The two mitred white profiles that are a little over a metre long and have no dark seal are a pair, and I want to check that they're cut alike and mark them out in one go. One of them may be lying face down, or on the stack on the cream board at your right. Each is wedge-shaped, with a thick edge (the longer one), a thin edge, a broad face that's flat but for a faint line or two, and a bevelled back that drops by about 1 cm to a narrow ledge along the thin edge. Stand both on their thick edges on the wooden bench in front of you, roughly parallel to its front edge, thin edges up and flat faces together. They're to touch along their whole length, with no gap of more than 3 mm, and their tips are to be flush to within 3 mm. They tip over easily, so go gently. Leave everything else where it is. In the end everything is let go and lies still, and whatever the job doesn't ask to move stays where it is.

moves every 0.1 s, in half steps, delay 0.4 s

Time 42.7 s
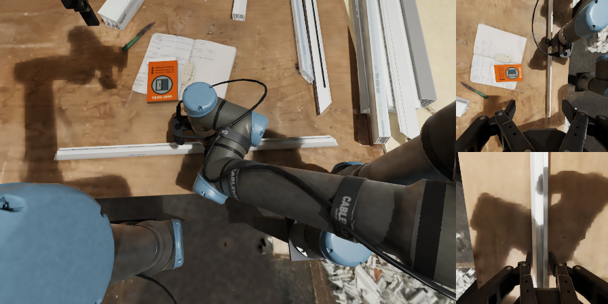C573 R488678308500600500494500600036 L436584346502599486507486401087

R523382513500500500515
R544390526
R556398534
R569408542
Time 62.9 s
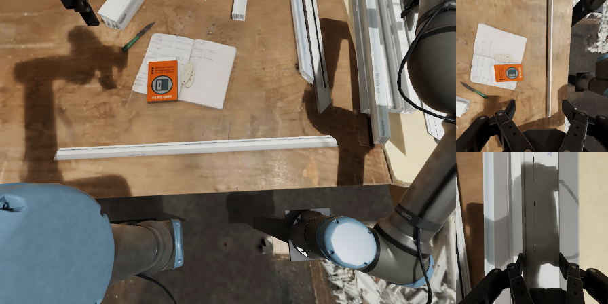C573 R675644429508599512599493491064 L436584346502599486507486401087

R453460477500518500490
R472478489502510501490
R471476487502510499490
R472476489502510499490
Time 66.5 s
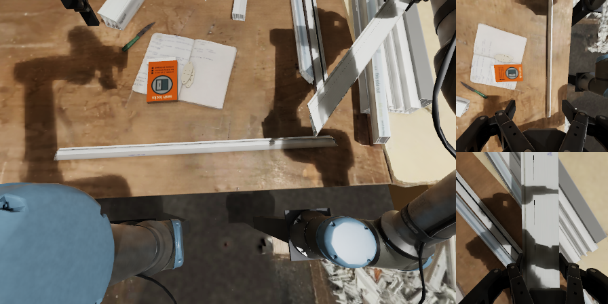C573 R633618406514599506579493439064 L436584346502599486507486401087

R494490498502502501490
R494490498
R492490498
R494490498
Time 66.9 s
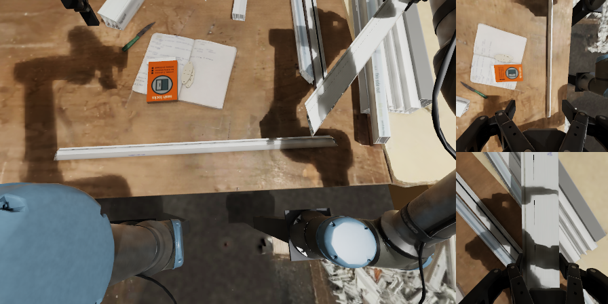C573 R632618406514599506578492438064 L436584346502599486507486401087

R496492499
R498494499
R498494499
R498492499
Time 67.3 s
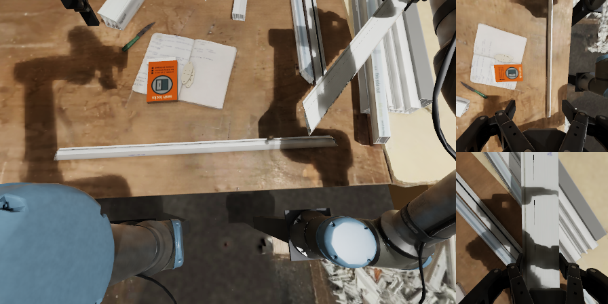C573 R631617406514599506578493438064 L436584346502599486507486401087

R498492499
R498492499
R498492499
R498492499
R498492499
R500494500
R499494502
R499494502
R495496503502502501490
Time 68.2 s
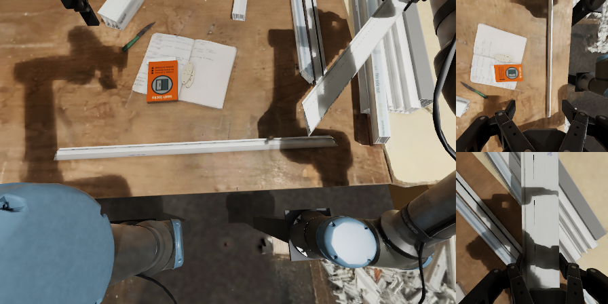C573 R631617405514599506578493438064 L436584346502599486507486401087

R479500502502504501490
R456502505502508501490
R429502505501510502490
R410506508499512502490
R388510505499516502490
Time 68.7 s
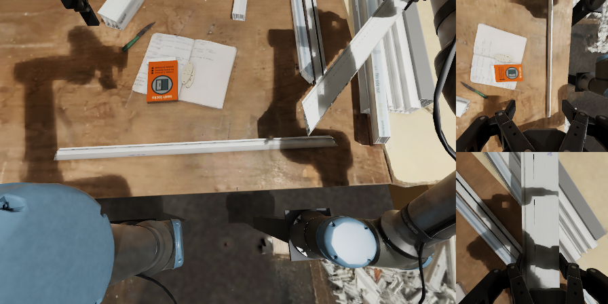C573 R630617406514599506577493437064 L436584346502599486507486401087

R370512502499518502490
R355514495501522502490
R344514490501522504490
R334516482501526504490
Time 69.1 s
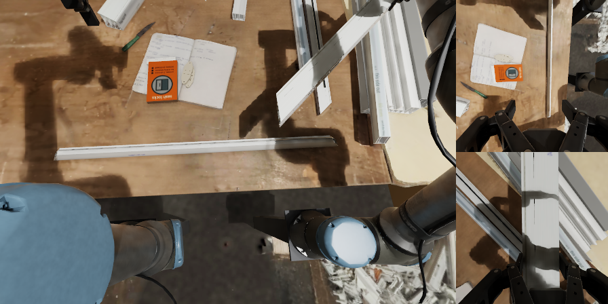C573 R617618407513599505573494432064 L436584346502599486507486401087

R328516474499526504490
R323518464499528502490
R322518454500528500490
R325520444500530500490
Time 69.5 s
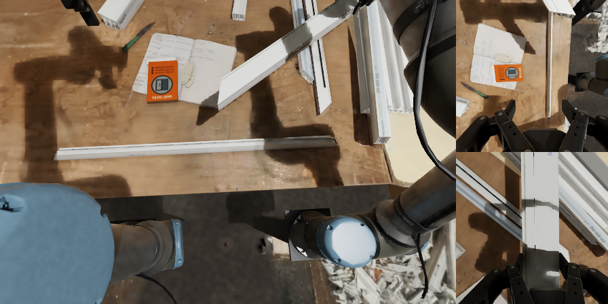C573 R591622406512599503563495423064 L436584346502599486507486401087

R327518436500528500490
R336518429498528499490
R342518420498528499490
R354518416499528498490
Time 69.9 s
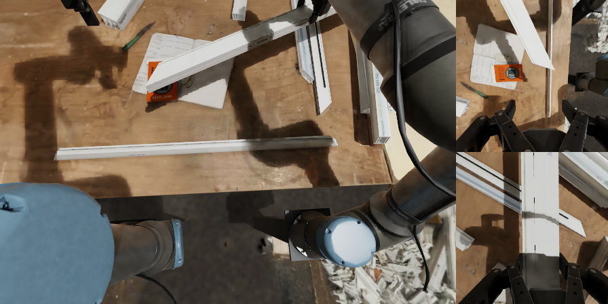C573 R556626398512599500547494412064 L436584346502599486507486401087

R365518415501526498490
R376516414501524498490
R390514416501524498490
R403512420501522496490
